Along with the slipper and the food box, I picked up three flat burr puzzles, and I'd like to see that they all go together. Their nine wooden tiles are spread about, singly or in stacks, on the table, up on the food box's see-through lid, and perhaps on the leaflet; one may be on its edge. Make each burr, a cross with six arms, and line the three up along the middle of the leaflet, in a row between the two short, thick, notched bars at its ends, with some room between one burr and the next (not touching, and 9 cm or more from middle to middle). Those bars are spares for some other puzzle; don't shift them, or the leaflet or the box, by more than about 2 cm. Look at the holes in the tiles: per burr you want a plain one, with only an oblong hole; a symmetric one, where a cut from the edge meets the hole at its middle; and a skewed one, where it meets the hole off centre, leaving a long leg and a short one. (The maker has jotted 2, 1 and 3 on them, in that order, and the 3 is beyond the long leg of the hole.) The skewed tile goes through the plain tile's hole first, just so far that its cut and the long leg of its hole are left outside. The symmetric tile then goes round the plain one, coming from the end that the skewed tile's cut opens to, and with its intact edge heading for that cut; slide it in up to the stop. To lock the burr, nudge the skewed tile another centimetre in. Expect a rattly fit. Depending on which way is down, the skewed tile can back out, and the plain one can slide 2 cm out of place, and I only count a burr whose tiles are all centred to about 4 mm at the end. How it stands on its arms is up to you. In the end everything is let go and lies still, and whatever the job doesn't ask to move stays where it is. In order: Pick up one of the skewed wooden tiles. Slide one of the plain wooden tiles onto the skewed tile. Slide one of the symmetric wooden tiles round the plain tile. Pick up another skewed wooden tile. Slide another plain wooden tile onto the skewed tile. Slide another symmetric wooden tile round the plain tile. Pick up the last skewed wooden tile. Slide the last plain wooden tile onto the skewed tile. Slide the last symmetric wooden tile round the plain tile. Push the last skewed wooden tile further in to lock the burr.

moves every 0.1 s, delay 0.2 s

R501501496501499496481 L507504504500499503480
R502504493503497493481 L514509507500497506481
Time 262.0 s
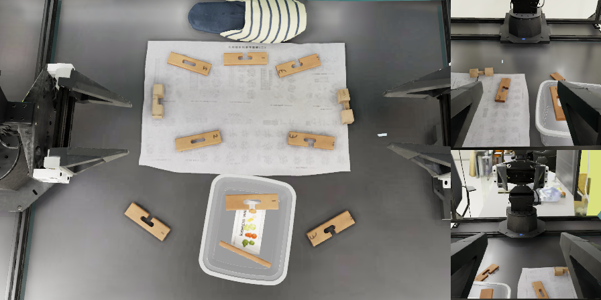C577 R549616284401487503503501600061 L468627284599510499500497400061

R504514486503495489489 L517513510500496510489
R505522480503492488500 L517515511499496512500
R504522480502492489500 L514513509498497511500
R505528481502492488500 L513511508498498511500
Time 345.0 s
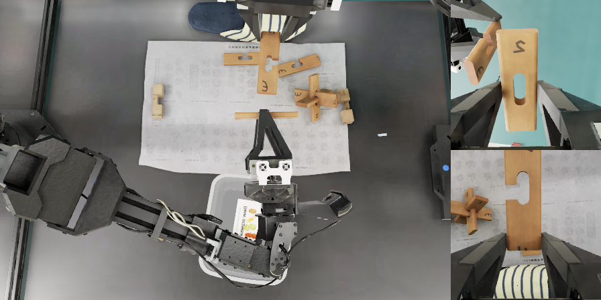C577 R515631318498593463401502510027 L514643295498481598498598519027

L500497500
L500497500
L500497500
L500498500
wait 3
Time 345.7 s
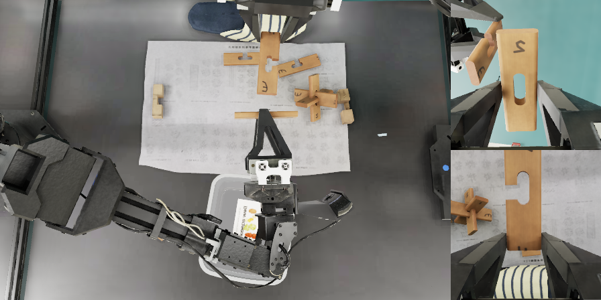C577 R515631318498593463401502510027 L513642295498481598498598519027

L501495500504498500490
L501490500509496500490
L501488501512494499490
L503494501513494500490
L504495501513494501490
L504495500514495501490
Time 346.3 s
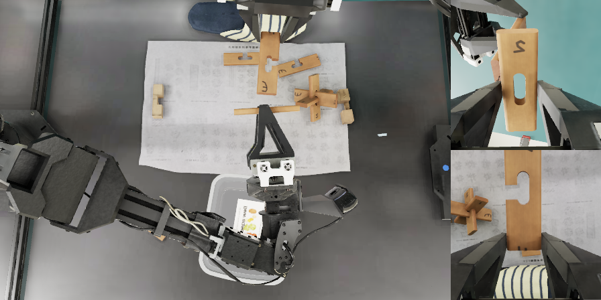C577 R515631318498593463401502510027 L513636296493472596500596528027

L503498501510496501490
L503501502505498502490
L503502502
L502504502
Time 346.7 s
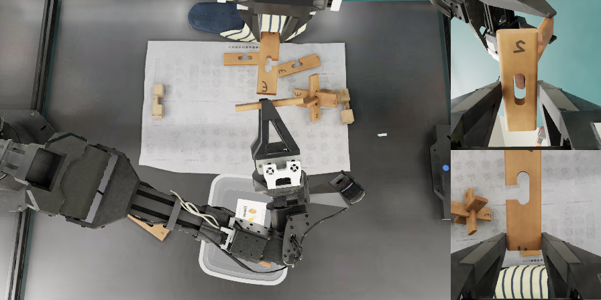C577 R515631318498593463401502510027 L514632296488460591499592540027

L502504503
L502503504
L501502505
L500502506
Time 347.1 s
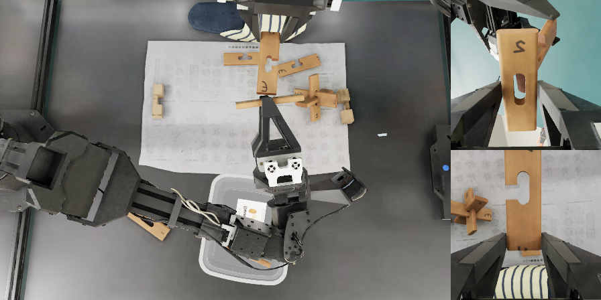C577 R515631318498593463401502510027 L514631297488459591498591541027

L500500505
L500499504
L500498504
L500498504
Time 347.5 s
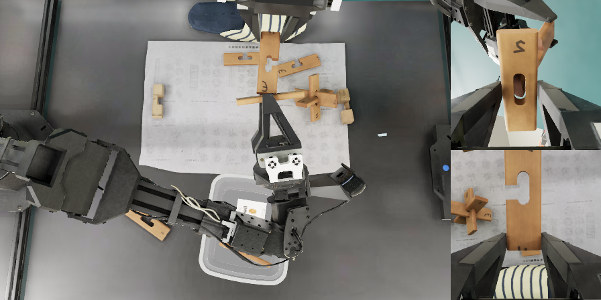C577 R515630318498593463401502510027 L514631298488459590497591541027

L499497503
L499498502
L499498502498500501490
L499498502496500500490
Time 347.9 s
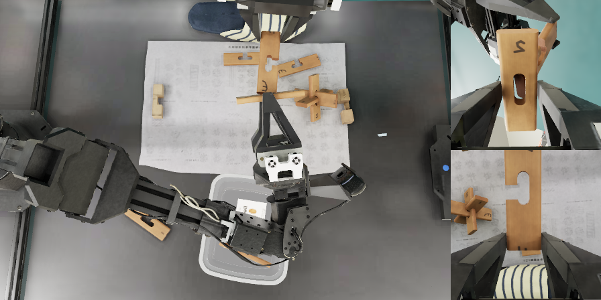C577 R515630318498593463401502510027 L514631299488459590497591541027

L498498501492500500490
L498499502490500499490
L499498501492500499490
L499498501496499499490
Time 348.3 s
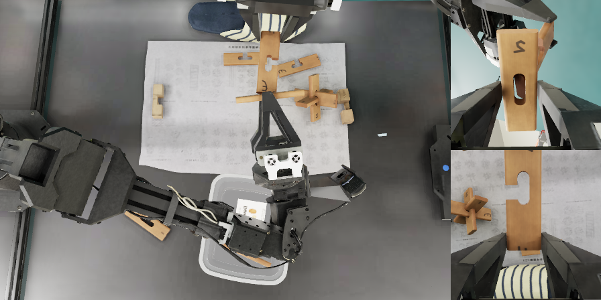C577 R515630318498593463401502510027 L514631299489465593498594535027

L499499502
hold
hold
hold
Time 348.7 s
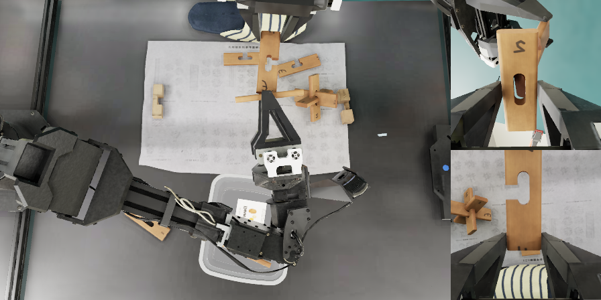C577 R515630318498593463401502510027 L513631299489468594498595532027

hold
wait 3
L498500502497500500490
L497501501494500499490
L496501502490501499490
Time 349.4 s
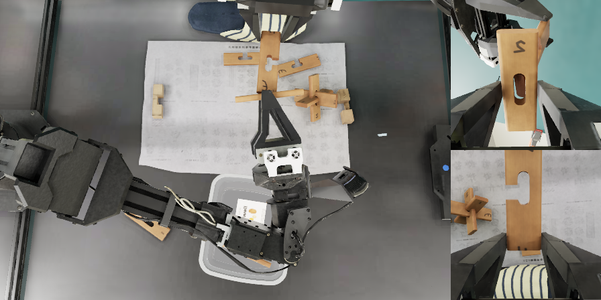C577 R515630318498593463401502510027 L513630299488469594498595531027

L496501503487503498490
L496502504486504498490
L496502504486505499490
L498503505487507500490
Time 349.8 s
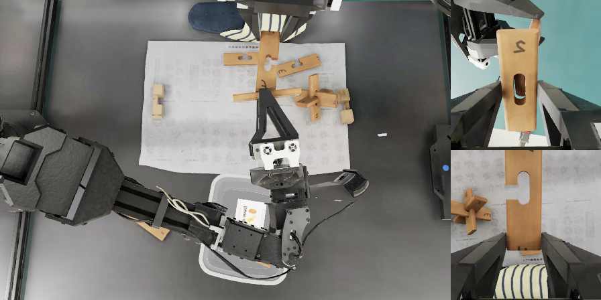C577 R515630318498593463401502511027 L513630299490481598501598519027

L498504506488508500490
L499504506491508500490
L500504506493508500490
L502505506496508501490
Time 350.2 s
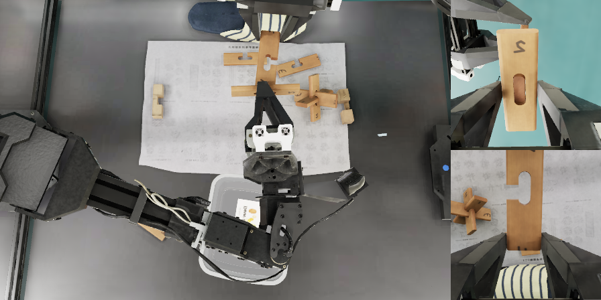C577 R515630318498593463401502511027 L513631301500499600503600501027

L503505507499508501490
L503504506501505501490
L503504505502503501490
L502504503
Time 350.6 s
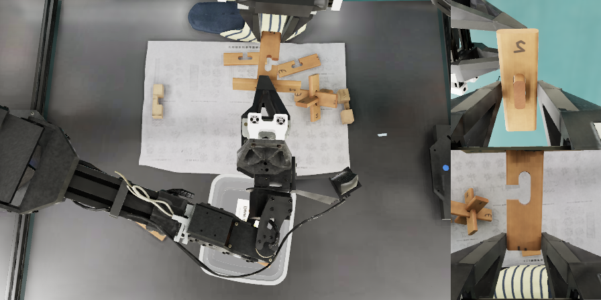C577 R515630318498593462401502510027 L513630303507503600503600497027

L502504500
L501504498
R499500502 L501505497
L501504497
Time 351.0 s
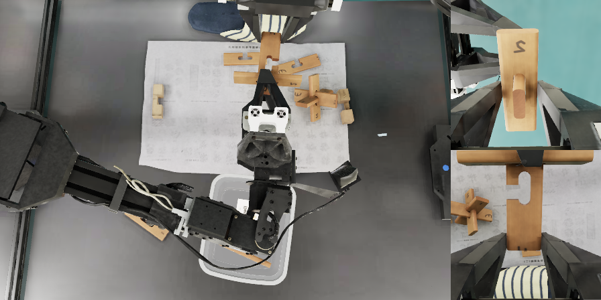C577 R515630317498593462400502510027 L514630304508502600503600498027

L501505497
L501503497
L501504498
L501504497
L501503497
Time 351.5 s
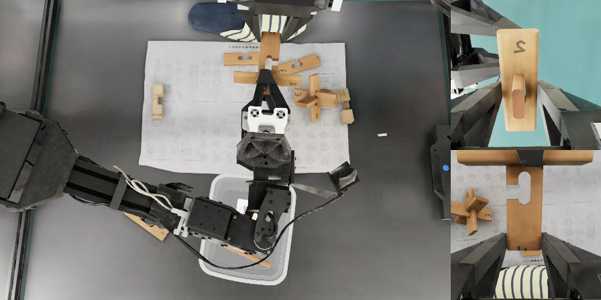C577 R515630317498593463400502510027 L514631305508501600503600499027

L500503498
L501503498
L501502498
L501503498
L501501498
L501503498
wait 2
